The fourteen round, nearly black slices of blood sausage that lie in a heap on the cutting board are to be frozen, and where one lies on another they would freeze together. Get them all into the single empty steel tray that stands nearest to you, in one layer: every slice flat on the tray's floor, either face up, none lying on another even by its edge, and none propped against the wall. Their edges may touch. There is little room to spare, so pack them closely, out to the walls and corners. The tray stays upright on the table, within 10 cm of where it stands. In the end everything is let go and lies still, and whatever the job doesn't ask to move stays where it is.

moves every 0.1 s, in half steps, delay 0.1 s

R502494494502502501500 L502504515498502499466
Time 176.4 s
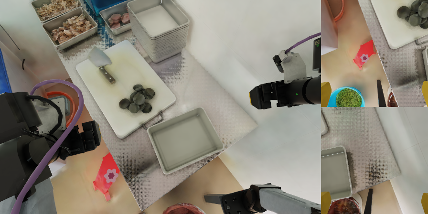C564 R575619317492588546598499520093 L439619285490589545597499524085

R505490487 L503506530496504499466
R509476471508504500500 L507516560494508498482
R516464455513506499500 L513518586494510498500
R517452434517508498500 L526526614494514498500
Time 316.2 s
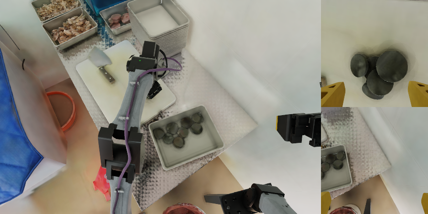C564 R580604293499576565600495507093 L481667354493593536567531432063

L503502497
hold
hold
hold
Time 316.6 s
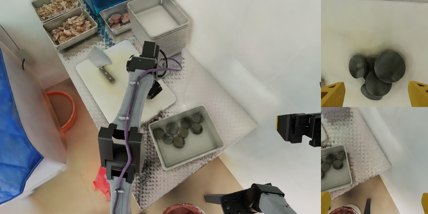C564 R580604293499576565600495507093 L482668354494593535566530431063

L501520498496498501500
L503538497491498502500
L501562496487498503500
L502576494483498502500
L498564493487498503500
L499546496489498501500
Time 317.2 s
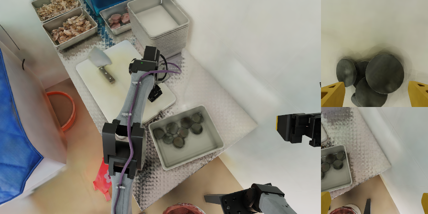C564 R580604293499576565600495507093 L482678353492596528566526429063

L499524498
L499518498
L501512498
L501514498498498501500
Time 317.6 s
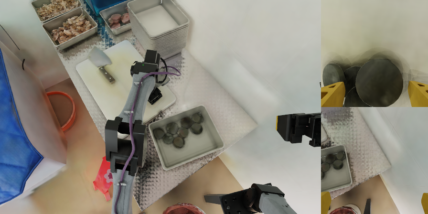C564 R580604293499576565600495507093 L481681353492596526566525429063

L499516498
L499516498
L499514498
L499512498
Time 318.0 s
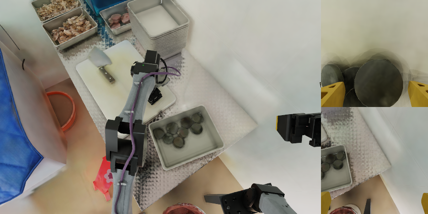C564 R580604293499576565600495507093 L481682353492596526566524429063

L499512498
L499512498
L499512498
L499508502
L499504504
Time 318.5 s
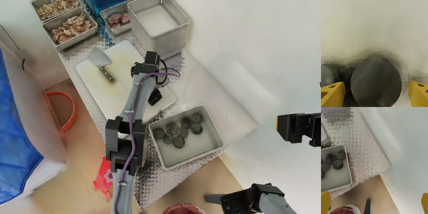C564 R580604293499576565600495507093 L481683352492597524566523428063

L499502504
L499500504
L501500502
hold
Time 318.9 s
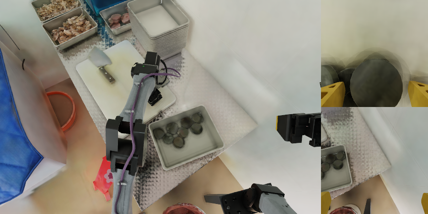C564 R580604293499576565600495507093 L481683352492597525566524429063

hold
hold
L500498500498500499482
L500498500498500499482
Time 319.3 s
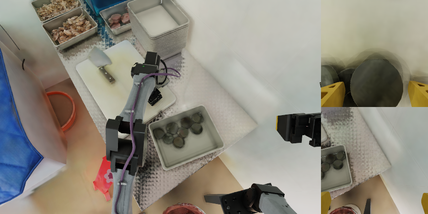C564 R580604293499576565600495507093 L481684352492597525566524429053

L500496500498500499489
L500496500500500500495
L501496498
L501496498
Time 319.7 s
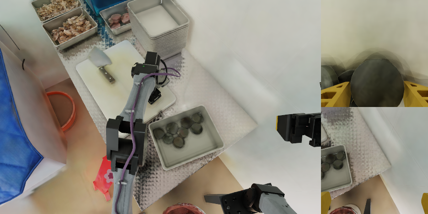C564 R580604293499576565600495507093 L481684353492597525566524429050

L499452502509500498506
L500408506517500496500
L504372507526500494500
L507336506535498493500
L530326495536490489500
L551340480535480486500
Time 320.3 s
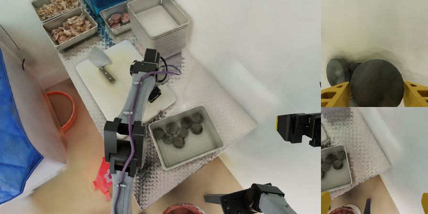C564 R580604293499576565600495507093 L482673353493595532568528432050

L587390450522466481500
L612436426510454476500
L620464405505442472500
L616468394506432470500
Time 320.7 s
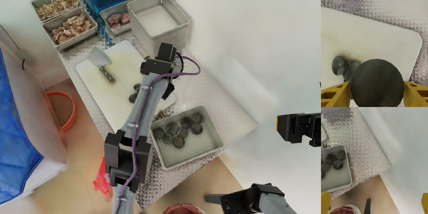C564 R580604293499576565600495507093 L500664344497593536580524445049

L603460388510422470500
L595448390514418469500
L583448387517414467500
L574454383517414467500
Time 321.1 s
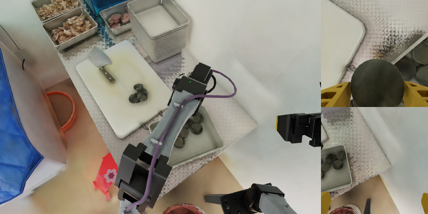C564 R580604293499576565600495507093 L522664322496594533597512477049

L556464387516416469500
L544468396518420472500
L526492422519432476500
L517514444518442480500
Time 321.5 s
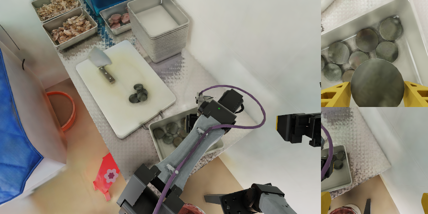C564 R580604293499576565600495507093 L532665305494594532600504506049

L504558476516458488500
L501592502512472493500
L498586514514482495500
L501578519514490495500
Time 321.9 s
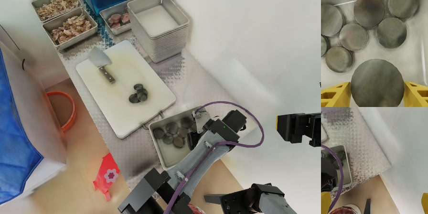C564 R580604293499576565600495507093 L532679299490595531598503522049

L501554519516494496500
L502534517516496496500
L501512519515498498500
L500504516513498499500
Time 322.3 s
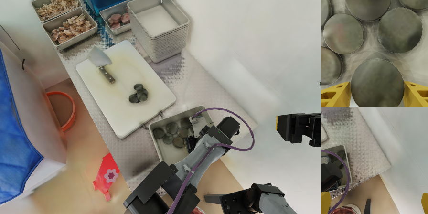C564 R580604293499576565600495507093 L532687300491594533597501524049

L495500511510498501500
L494502509508498502500
L492502506507498504500
L490502506507500504500
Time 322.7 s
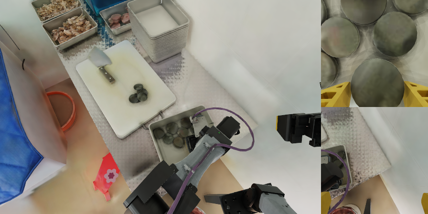C564 R580604293499576565600495507093 L533687301492594534597500525049

L491502504505500503500
L495500503
L499494504
L501494504
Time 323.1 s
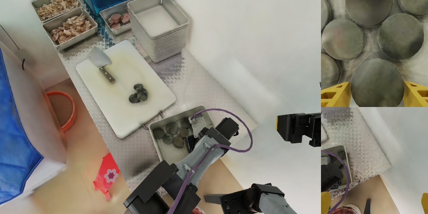C564 R580604293499576565600495507093 L532688301490593536597501525049

L501494502
L502494501
L500494500
L500494500
L500494500
L500496500
L502496501
L500496500
L500496500
L500496500
L500496500
L500496500
L500496500
L502496501
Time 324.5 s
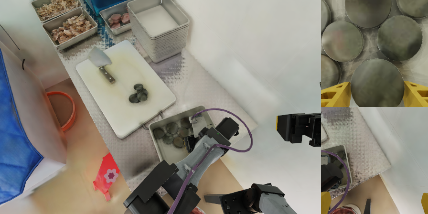C564 R580604293499576565600495507093 L531688301490593536597501525049

L500496500
L501504498
L499514498498500501500
L497516495
L497520495497500503500
L497520495
L497520495
L497520495
L497520495
L497520495
L497520495
L497518497
L499516498
L501514498
L501512498
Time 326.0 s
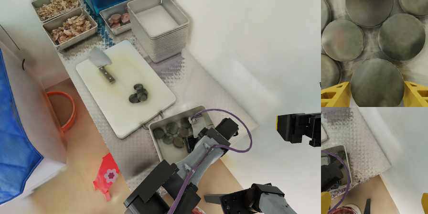C564 R580604293499576565600495507093 L531689301489593535597502525049

L501508498
hold
hold
hold
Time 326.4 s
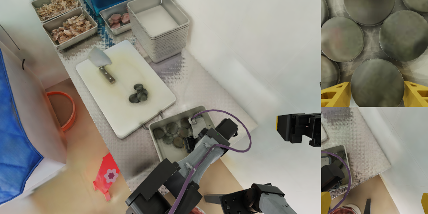C564 R580604293499576565600495507093 L531690301489593535597503524049

L497500505500498500500
L491502512500496500500
L490502516501494498500
L489500518502494499500
L492496516502494499500
L492496514502494499500
L493496513
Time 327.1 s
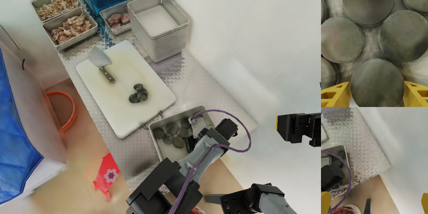C564 R580604293499576565600495507093 L531690301489593535597503525049

L493496513
L493496513
L493496513
L493496513
L493496511
L498496506
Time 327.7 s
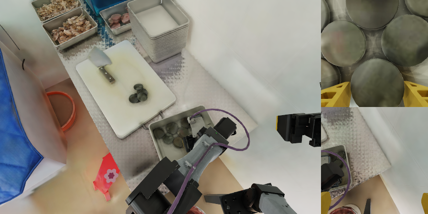C564 R580604293499576565600495507093 L530690302488593535596502526049

L501496502
L504496501
L504496501
L504498501
L504498501
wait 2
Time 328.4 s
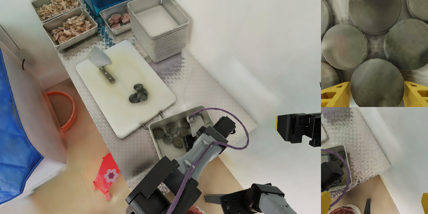C564 R580604293499576565600495507093 L530690303488593535596502527049

hold
hold
hold
L501498498498500499514
hold
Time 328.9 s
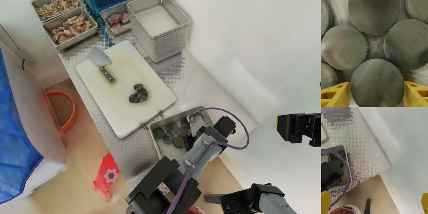C564 R580604293499576565600495507093 L530690303488593535596502527058

L499500498498500499496
L499502498498502499490
L499502498498502499495
L499502496
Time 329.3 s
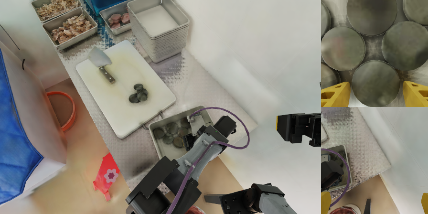C564 R580604293499576565600495507093 L530690303488593536596502527052

L499502496
L499502496
L504464501506502491500
L511428507514500485500
L512392509520500478500
L512362509526500472500
L507356512528502472500
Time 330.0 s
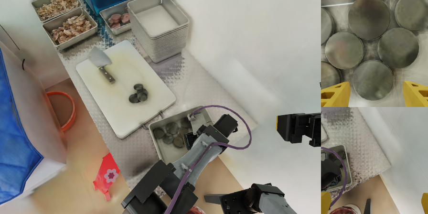C564 R580604293499576565600495507093 L532677305496590544596491527052

L499364510525502476500
L481414532514508493507
L465452557506512510507
L438470594500520525500
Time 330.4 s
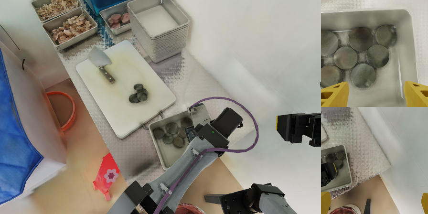C564 R580604293499576565600495507093 L530665309501586550595484525058

L421480614495526536500
L401492619489534543500
L388498611484538545500
L377498598480542544500
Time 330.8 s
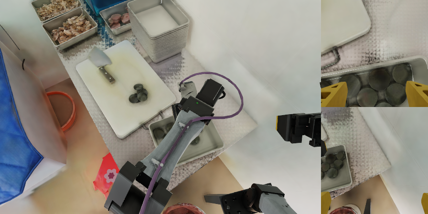C564 R580604293499576565600495507093 L515662330491587549598500518058

L373500591478544544500
L373504574475544541500
L376508565474544537500
L389510545474540530500
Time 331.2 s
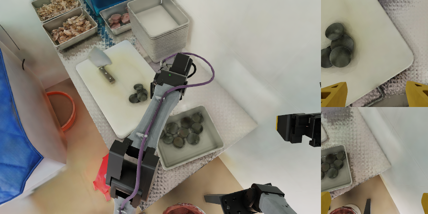C564 R580604293499576565600495507093 L490662347479588543597523501058

L400510534475538524500
L424514522478532519500
L440518515479528515500
L469524508483522510500
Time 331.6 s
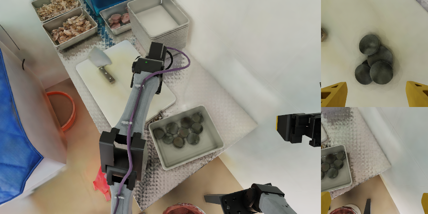C564 R580604293499576565600495507093 L476663352475589538594531489058

L489528503486516505500
L502522499489512501500
L504512499494508498500
L506506502497506497500
